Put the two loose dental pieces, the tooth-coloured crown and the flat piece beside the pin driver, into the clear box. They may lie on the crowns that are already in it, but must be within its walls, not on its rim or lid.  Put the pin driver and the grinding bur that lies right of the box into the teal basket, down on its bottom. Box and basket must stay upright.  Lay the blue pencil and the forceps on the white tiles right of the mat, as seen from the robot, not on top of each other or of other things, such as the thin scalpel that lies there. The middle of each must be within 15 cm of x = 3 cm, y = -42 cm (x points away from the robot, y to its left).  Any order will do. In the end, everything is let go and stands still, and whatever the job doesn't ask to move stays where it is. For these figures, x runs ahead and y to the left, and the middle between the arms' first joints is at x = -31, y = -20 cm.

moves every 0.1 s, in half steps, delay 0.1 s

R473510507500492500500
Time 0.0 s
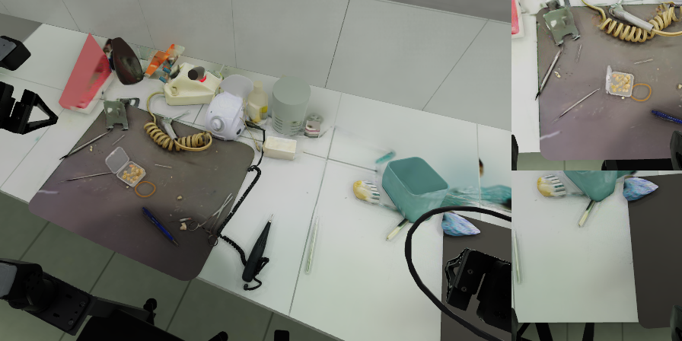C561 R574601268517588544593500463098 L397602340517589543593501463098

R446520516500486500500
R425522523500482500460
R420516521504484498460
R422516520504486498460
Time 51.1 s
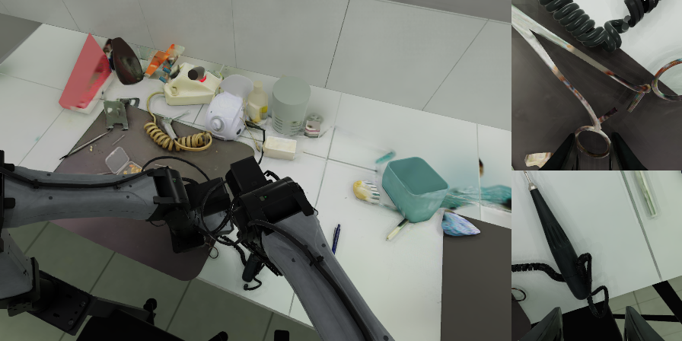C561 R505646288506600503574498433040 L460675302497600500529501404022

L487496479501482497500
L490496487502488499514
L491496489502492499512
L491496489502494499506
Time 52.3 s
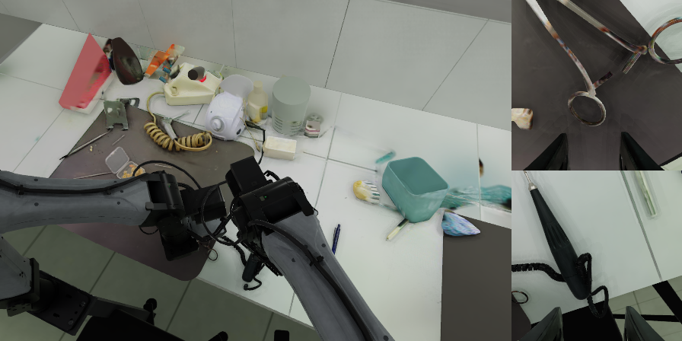C561 R505646288506600503574498433040 L455670298491600497537501407034

L505406526508494483495
L483416536505490487495
L470418543506488489495
L463426557509488485500
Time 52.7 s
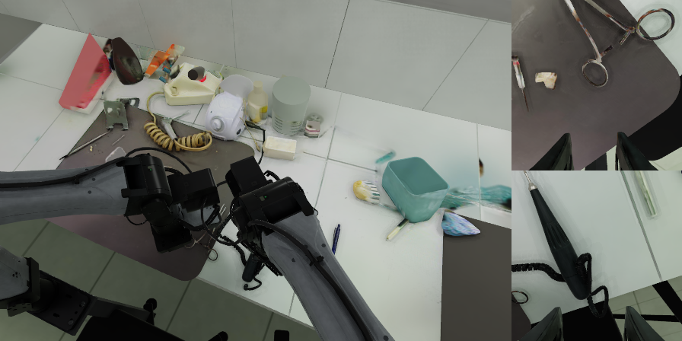C561 R505646288506600503574498433040 L453659300494600498540500408029

L457436562509488485500
L447444564508488488500
L439456561507488491500
L434464560507490491500
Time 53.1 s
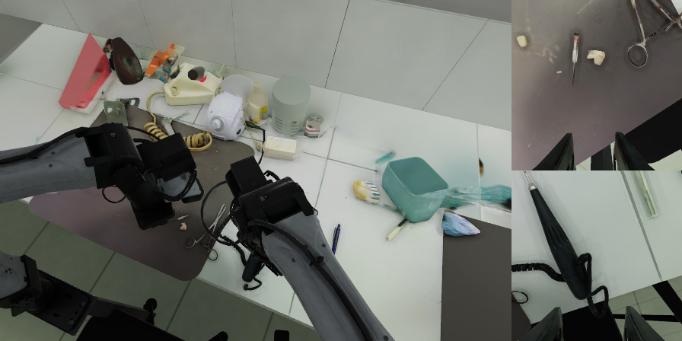C561 R505646288506600503574498433040 L446650309499600500548500412027

L430470556506490493500
L427476553505490496500
L427480553505490496500
L428482550505492496500
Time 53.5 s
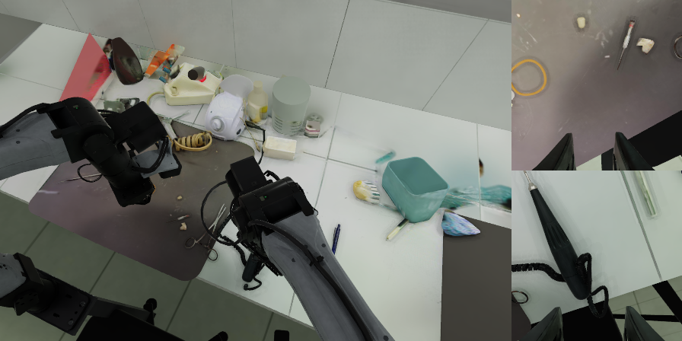C561 R505646288506600503574498433040 L435647319501600501556500417027

L426482551505492496500
L428482550504492494500
L439482541505494496500
L442482538505494496500
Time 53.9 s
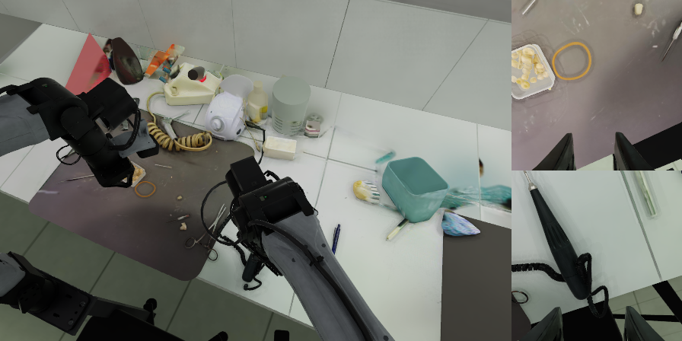C561 R505646288506600503574498433040 L424646328503600501563499422027

L442478542507494495500
R478502505501500502500 L458478533507496495500
R456504510502502504500 L478478520507500495500
R430506519503504507500 L496478510507504495500
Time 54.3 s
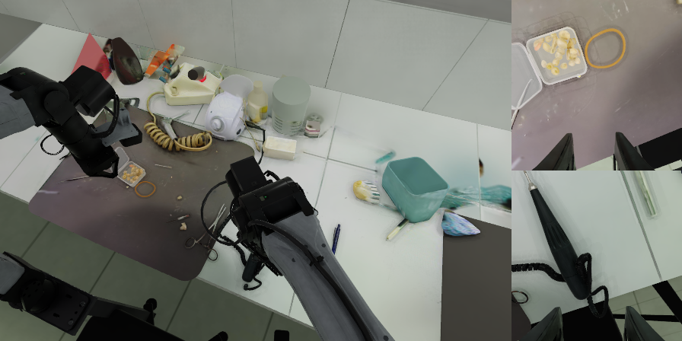C561 R505646288506600503574498433040 L416646333503600501566498425027

R405508527505504511500 L498480510507502497500
R405512527503504512500 L498480510507500497500
R403514528502506514500 L496480510507500497500
R400512530502508514500 L496480510507500497500
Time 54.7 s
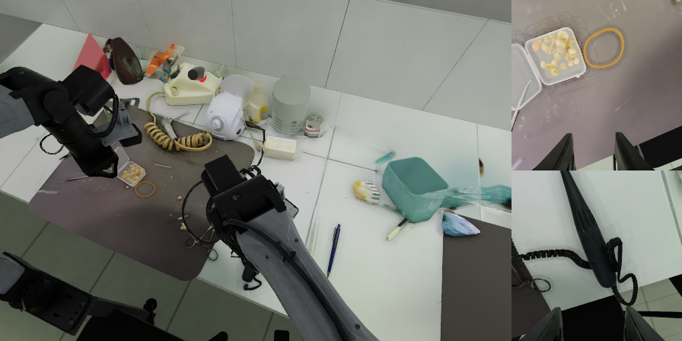C561 R495646290503600505574502433040 L416645333504600500565498424027

R393514530504508514500 L496480510507498497500
R390516527504506514500 L496480510507498497500
R389518525502506514500 L496480510507498497500
R392520526502506514500 L496480510507498497500
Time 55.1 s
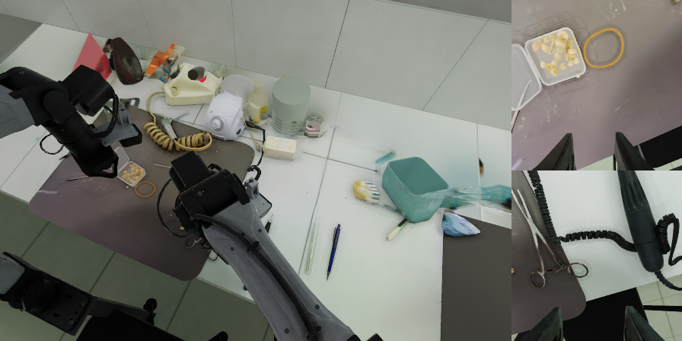C561 R481647294498600508573507432040 L416645333504600500565498424027

R393526524500508515500 L496480510507498497500
R394534521499508513500 L496480510507498497500
R397536518498506512500 L497482508507498497500
R408552513494506507500 L498486505
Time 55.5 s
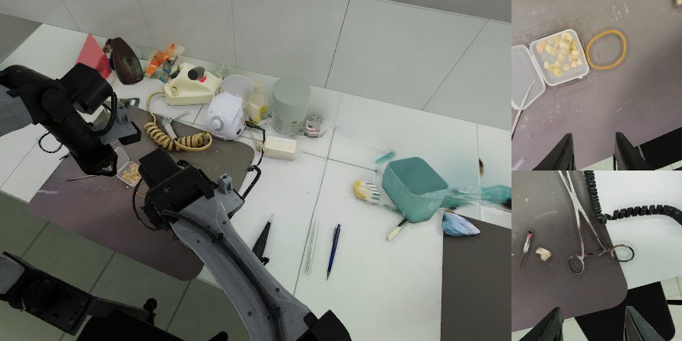C561 R467650299492599510571512430040 L416644334505600501565498424027

R423562509491504504500 L499490503
R439566504489504500500 L499494503
R456550499491504499500 L499494503
R467544494493502499500 L499494503
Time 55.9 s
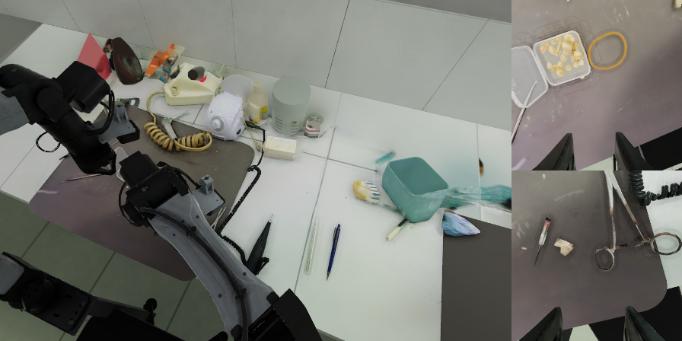C561 R458657301491599507569511429040 L416644334505600503566499424027

R475540493493502499500 L499496503
R477544492493500499500 L499496503
R479546492493500499500
R481544491492500497500
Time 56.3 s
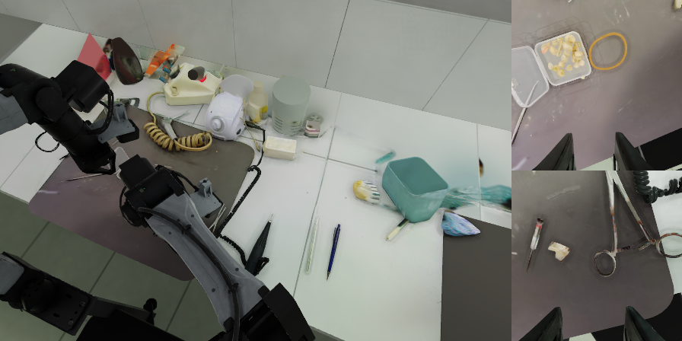C561 R457661301493600505569509428040 L416643334505600503566499425027

R480544489492500497500
R481542491492500497500
R479532492
R478522494
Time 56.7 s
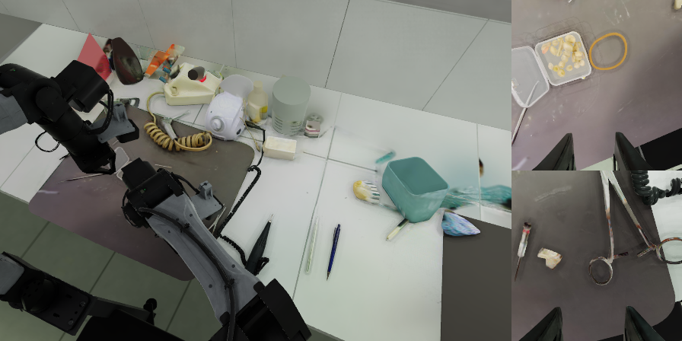C561 R457664301495600503569506428040 L416643334505600503566499425027

R481518497
R487518501500500500500
R488520503
R491520499
R491520499
R491520499
R491520499
R491520499
R491520499
R491518499
R491516499
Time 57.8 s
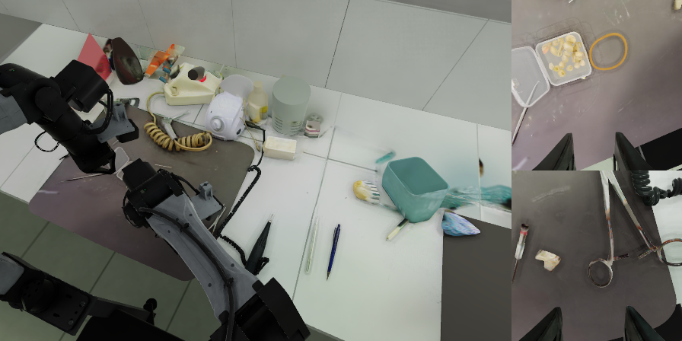C561 R457665301495600503569505428040 L416643334506600503566499425027

R491512499
R492510501
R492510501
R492510501
R491510499
R491510499
R492510501
R491510499
R491510499
R492510501
R491510499
R491510499
R492510501
R492510501
R491510499
R491510499
R491510499
R494514502
R499518503499502498500
R503522501
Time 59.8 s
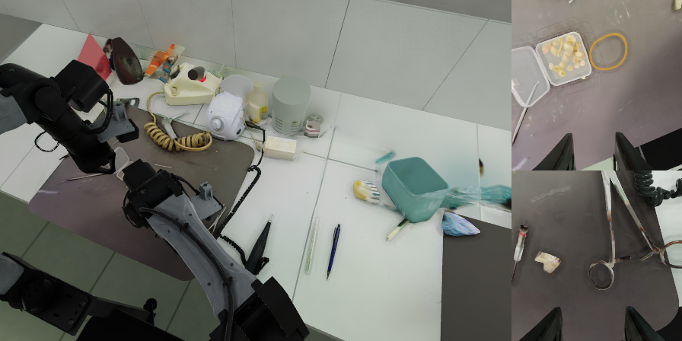C561 R457666301495600503569506428040 L416643334506600503566499425027

R507524501497504497500
R512528502496504495500
R517532499493504494500
R514536496493504494500
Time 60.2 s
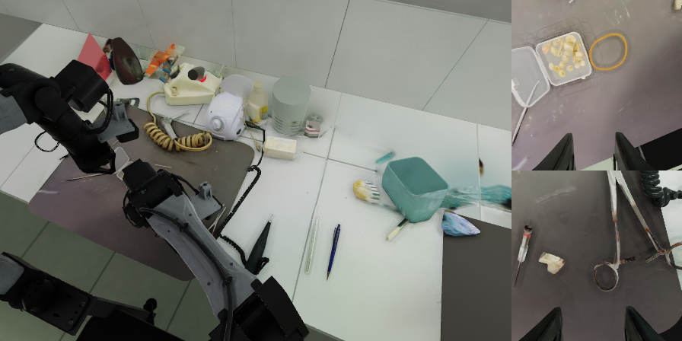C561 R457666302495600504569506428040 L416643334506600503566499425027

R513540495493504494500
R513538495493504494500
R515538494492502492500
R515538494492502492500
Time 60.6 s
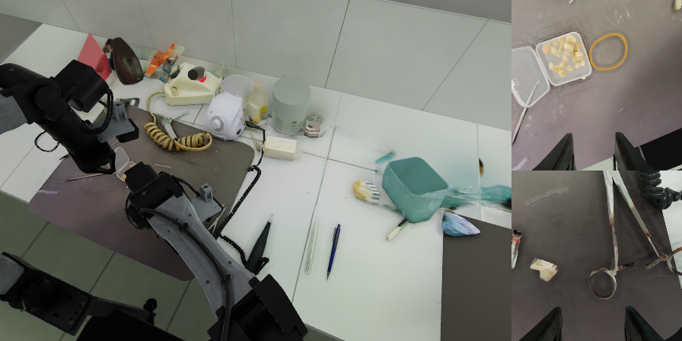C561 R457669301496600502569505428040 L416643334506600503566499425027

R513534495492502492500
R513534495492502492500
R513534495493502494500
R512528497494502496500
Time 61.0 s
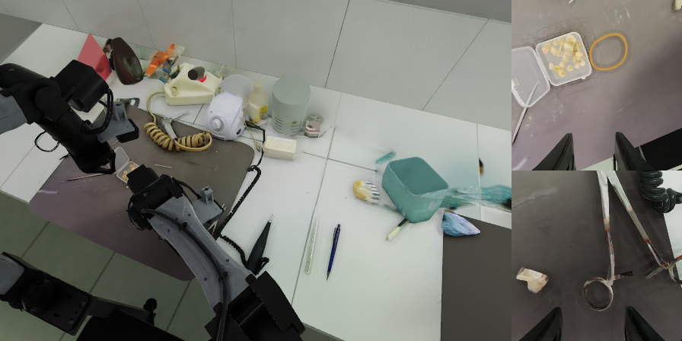C561 R458672301497600500569502428040 L416643334506600503566499425027

R513528495493502494500
R513532495493502494500
R513532495493502494500
R513532495493502494500
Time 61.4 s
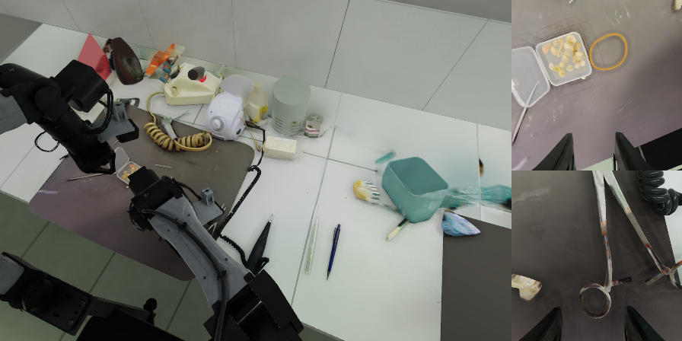C561 R458674301498600499569501428040 L416643334506600503566499425027

R513534495493502494500
R513532495493502494500
R514534492492502492500
R514536492492502492500
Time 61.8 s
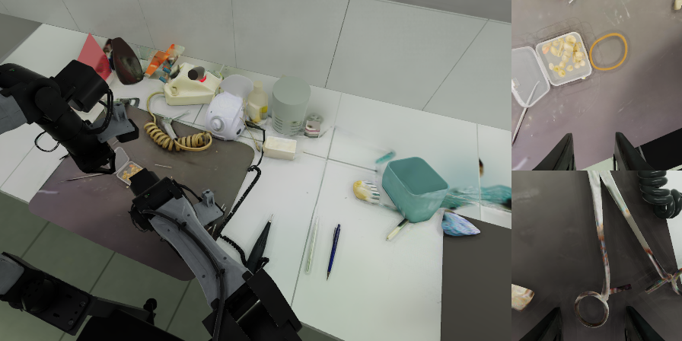C561 R458675300499600498569499428040 L416643334506600503566499425027

R500500500500500500500
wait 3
R503502501500500500495
R502502499500500500495
R502502499500500500493
R502502499499500498493
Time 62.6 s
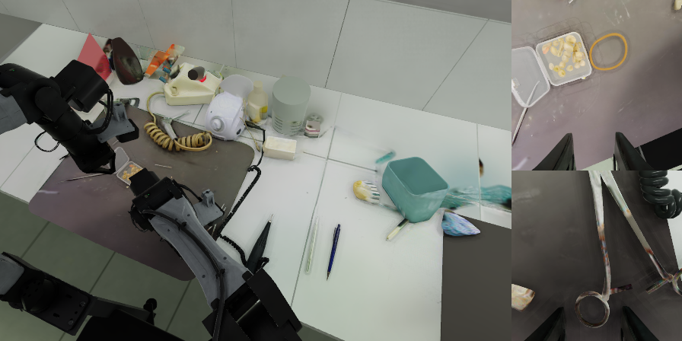C561 R458675300499600498569500428035 L416643334506600503566499425027

R502502499499500498493
R502502499500500500493
R501502502500500500493
R502502499499500498493
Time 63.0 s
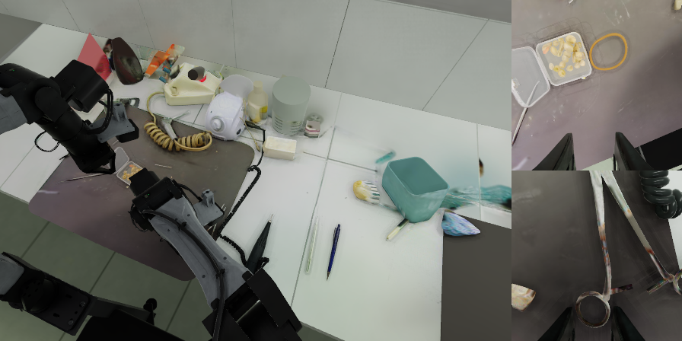C561 R458675300499600499569500428024 L416643334506600503566499425027

R502502499499500498493
R502502499500500500493
R501502502500500500495
R502502499499500498495
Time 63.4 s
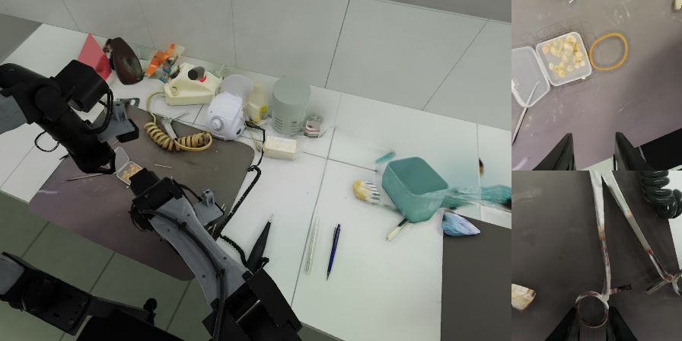C561 R458675300499600499569500428019 L416643334506600503566499425027

R502502499499500498506
hold
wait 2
R501502502500500500517
R501502502500500500517
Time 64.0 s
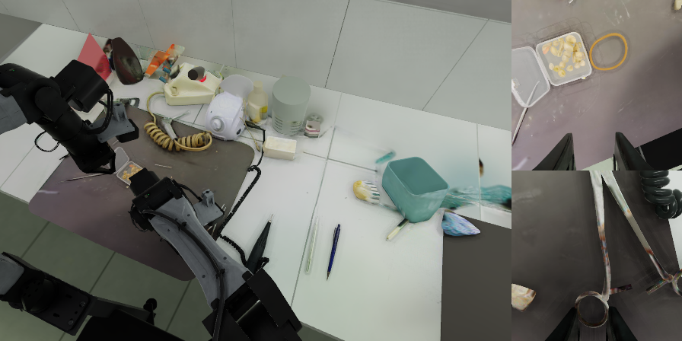C561 R458675300499600499569500428023 L416643334506600503566499425027

R500502500500500500509
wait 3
R508490508501502502500
R513480516503504503500
R513488514
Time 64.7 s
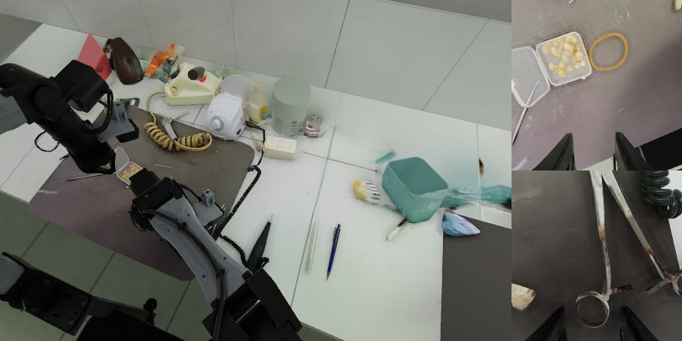C561 R458675301499600499569500427035 L416643334506600503566499425027

R511496511500504500500
R508496503
R503502503
R503508503499502498500
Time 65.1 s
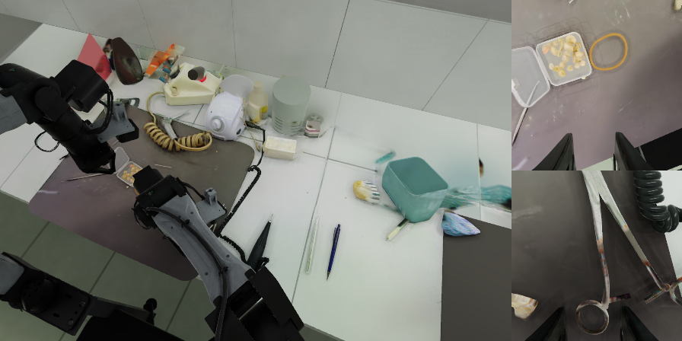C561 R459675302499600499568500427035 L416643334506600503566499425027

R507512501
R507516501497502497500
R508522499
R508526499496502495500
R510526498494502496500
R510526498494502496500
R508526499496502495495
R508526499496502495495
R508526499496502495493
R508526499496502495493
R508526499496502495493
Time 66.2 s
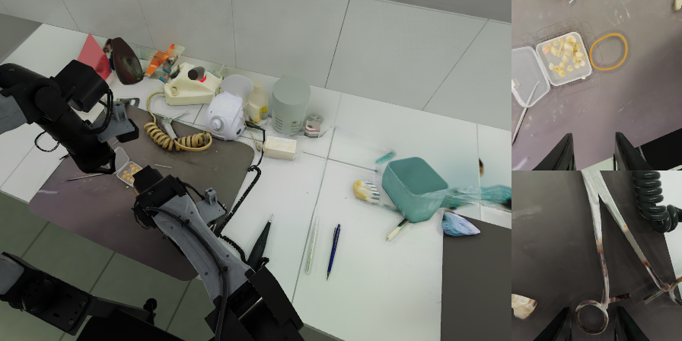C561 R459675302499600498568499427027 L416643334506600503566499425027

R510526498496502495493
R509526496496502495493
R509526496494502496493
R509526496494502496493
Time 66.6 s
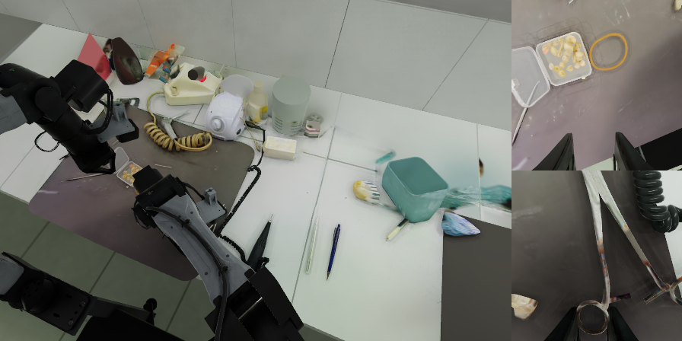C561 R459675302499600498568499427020 L416643334506600503566499425027

R509526496494502496495
R509526496496502495506
R510526498496502495500
R509526496494502496500
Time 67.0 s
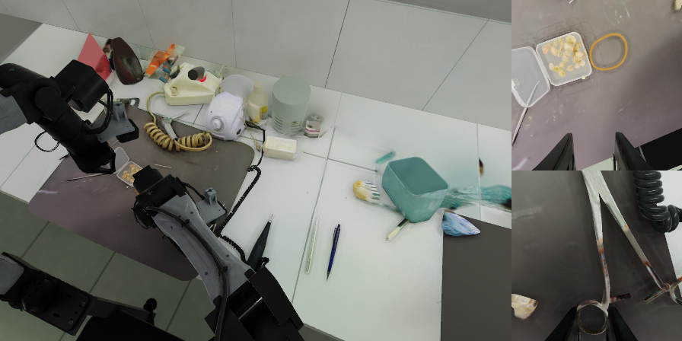C561 R459675302499600498568499427019 L416643334506600503566499425027

R509526496496502495500
R509526496496502495500
R509526496494502496500
R509526496494502496500
R509526496496502495500
R509526496496502495500
R508502499500502500500
R505478502503502503500
R505450502508502508500
R502422506514502512500
R501400508517502514500
R516380506520502517500 L513504499
R534376499520502517500 L525508498502500499500
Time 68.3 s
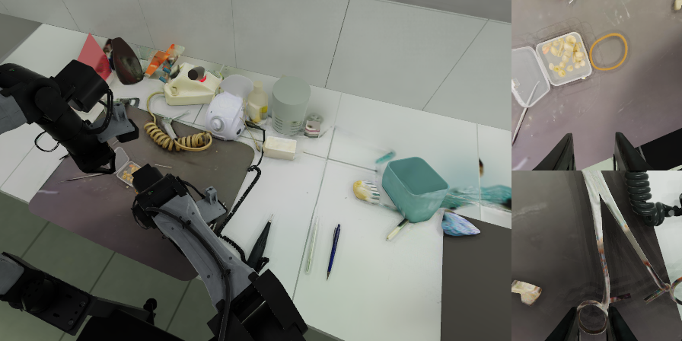C561 R459671301497600501568503427019 L416643334506600504566499425027

R551382491518502516500 L535512496
R565406483514500512500 L550520490501500497500
R574428475510498509500 L560528488500498496500
R580444468507498506500 L563536484
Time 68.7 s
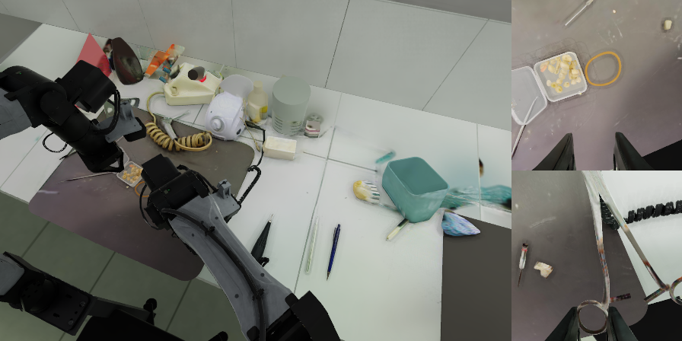C561 R468658300492599508565512425019 L422643335509599509564501424027

R555454477505496507500 L542540480492496501500
R554460475504496505500 L543546479491496504500
R561466470504496505500 L554548479494496501500
R578468463502496504500 L569554477494496501500
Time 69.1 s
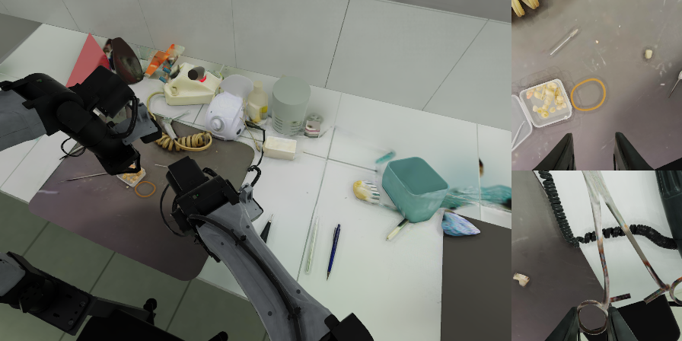C561 R478655296493599508565511425019 L431644335513598512564501423027

R557464476505496507500 L544550477491496504500
R554468475505496507500 L540554476492494506500
R560476468502496506500 L548556480493494505500
R575480462 L558566478492496508500
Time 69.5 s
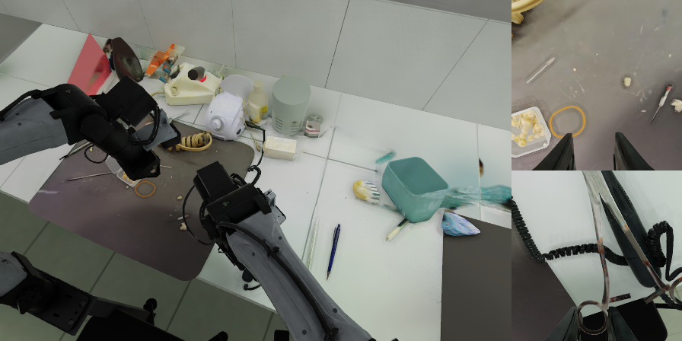C561 R489654292494600507565509424019 L441648335516598513564500423027

R554476475504496505500 L538558477491496508500
R554476473504494505500 L527560482491496510500
R559482466502494504500 L526558485493496509500
R575486462 L529570481490496513500
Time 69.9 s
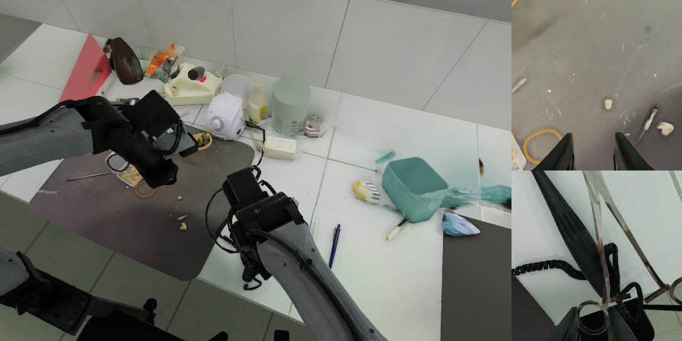C561 R500654288495600504564507424019 L448654333515598512564499424027

R553482471503496503500 L521560482490496513500
R553484471503494503500 L509556485490496513500
R559488466503494501500 L502552490490498513500
R579492460501496502500 L500560489489498515500
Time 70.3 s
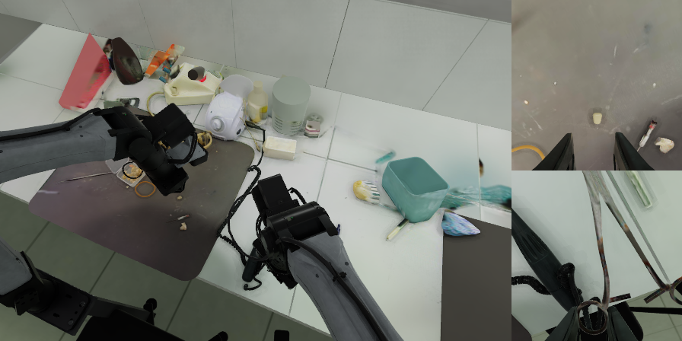C561 R511654284496600503564505423019 L450662332510599508565499424027

R555488470503494503500 L500550489490500513500
R554492468503492501500 L502532490495500509500
R559498464501492502500 L506518493
R573502458500494500500 L506516493
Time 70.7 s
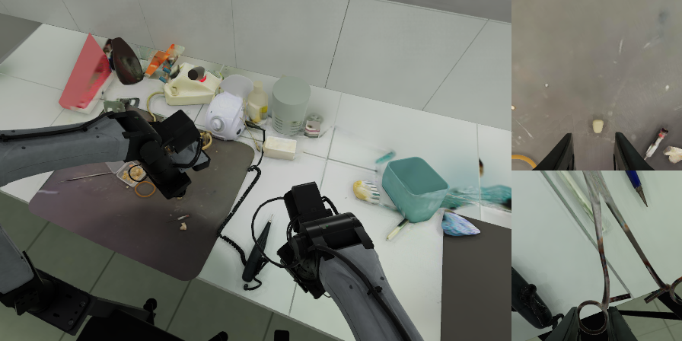C561 R522655280497600501563503423019 L450667331506600504565499424027

R552498469503494501500 L506516493
R548506471503492501500 L505516491
R556518468502492499500 L505516491
R569526464502494499500 L505516491
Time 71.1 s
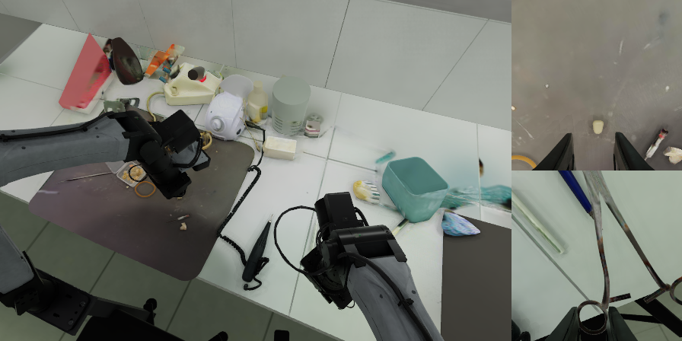C561 R532658275497600498563500422019 L450667331506600504565499424027

R547514473504494498500 L505516491
R531526480506492498500 L505516491
R521536487508492499500 L504514494
R524544479504494498500 L501510497
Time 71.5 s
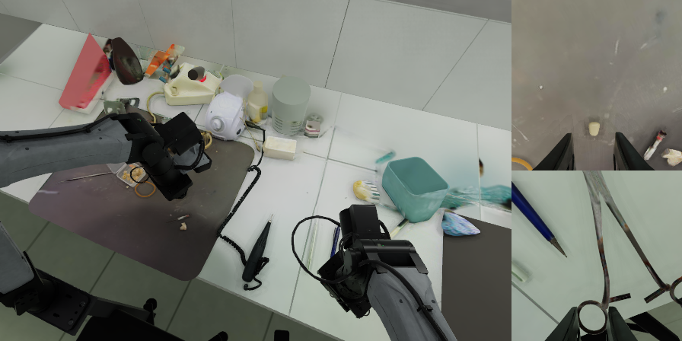C561 R539664273497600498563500423019 L450668330505600504565499424027

R520536481
R512532486
R506530489
R505530485
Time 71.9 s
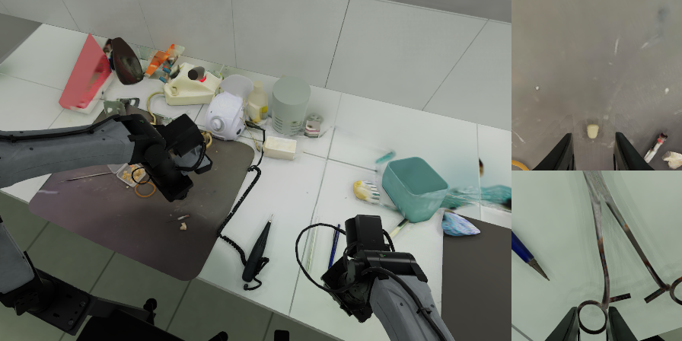C561 R542670272497600500564501423019 L450669330504600503565500424027

R505526485
R503522488
R504520490
R503520488
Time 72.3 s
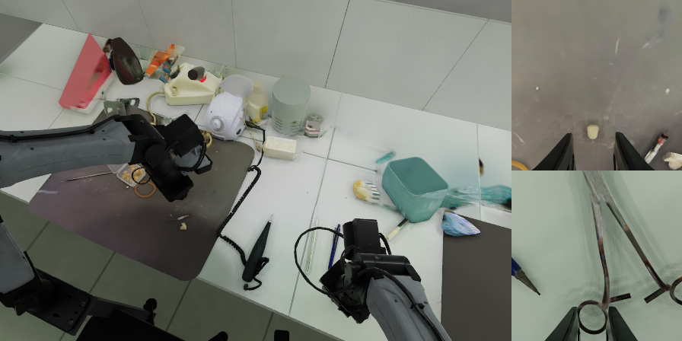C561 R542674271497600499565501424019 L450669330504600503565500424027

R503520488
R503514488
R504508490
R503506488
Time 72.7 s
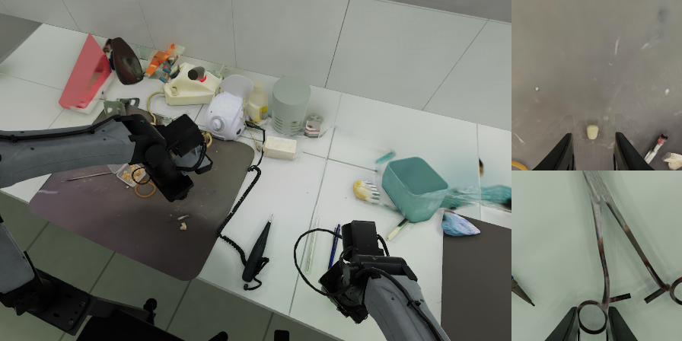C561 R542676271498600499565501424019 L450669330504600503565500424027

R503506488
R503506488
R503506488
R503506488
R502506488
R500504489
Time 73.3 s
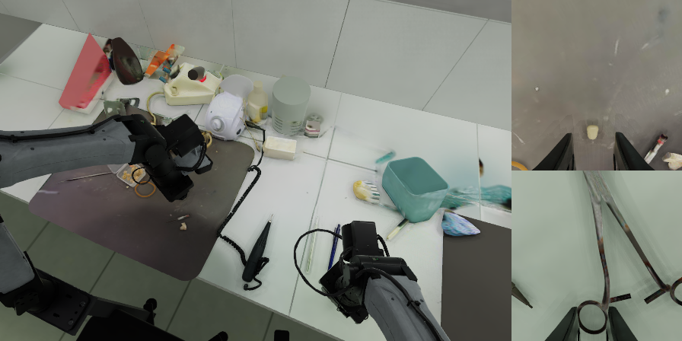C561 R542676271498600499565501424019 L450669330504600503565500424027

R500504489
R500504489
R500504489 L497502499498502501500
R500504489 L494506496
R500504489 L491508495497506503500
R500504489 L489510494497508503500
R500504489 L486516493495506504500
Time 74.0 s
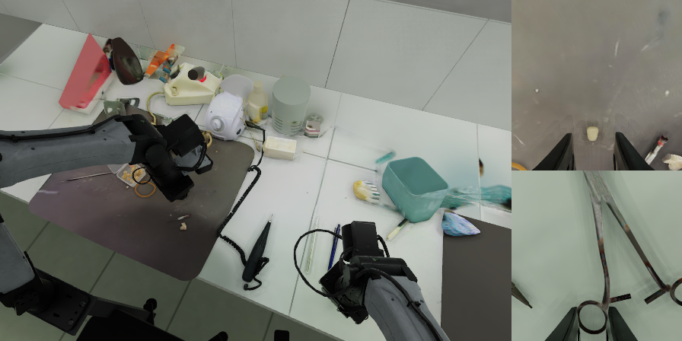C561 R542676271498600500565501424019 L451669330504600503565500424027

R500504489 L485522491494506507500
R500504489 L485522491494504507500
R500504489 L485524489494504507500
R500504489 L485522489494504507500
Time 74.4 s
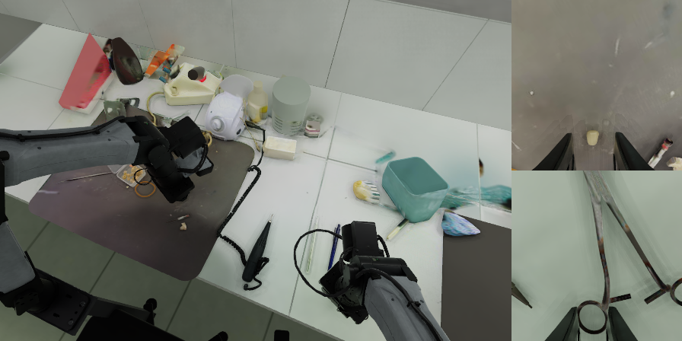C561 R542676271498600500565501424019 L450671330503600502564500423027

R500504489 L485520491494504507500
R500504489 L485522489494504507500
R500504489 L485524489494504507500
R500504489 L485520489494504507500
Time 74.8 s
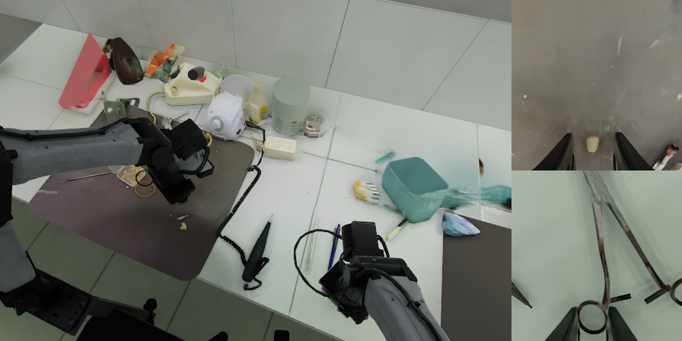C561 R542676271498600500565501424019 L450673330501600501564500423027

R500504489 L483522490494504507500
R500504489 L482524488492504508500
R500504489 L484520487494502507500
R500504489 L500500500500500500500
